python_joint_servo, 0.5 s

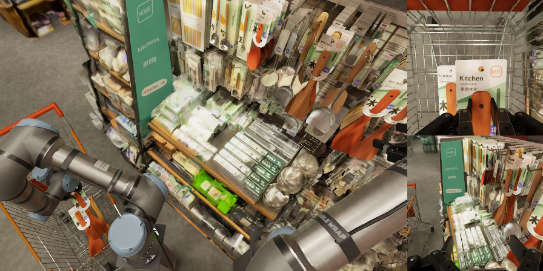R joints -147 -61 -100 -112 148 -94, 219 -415 1416, 69 49 -53, 57 -82 -1, 88. L joints -14 -154 -103 -18 89 29, 267 746 591, -1 -9 -100, 73 -69 5, 30. Camera -125 8 1884, 55 3 -84, 7 -100 1
right.servo_j([-2.563, -1.072, -1.737, -1.962, 2.579, -1.636])
right.gripper.move(0.088)
left.servo_j([-0.246, -2.682, -1.801, -0.311, 1.557, 0.508])
left.gripper.move(0.030)

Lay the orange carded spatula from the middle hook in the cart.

left.servo_j([-0.249, -2.968, -1.686, -0.164, 1.552, 0.505])
left.gripper.move(0.000)
